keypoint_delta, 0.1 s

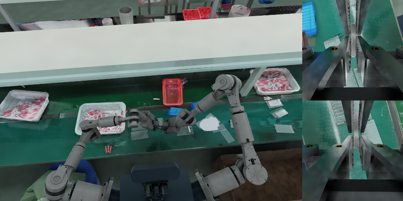R 62 1147 555, -44 85 30, 17 -25 95, 8. L 26 1140 559, 40 90 17, -17 25 -95, 7. Camera 1295, -1 83 56, 100 1 0

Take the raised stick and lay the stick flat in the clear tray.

R500500500501498508498502492 L497502501501499504499502495
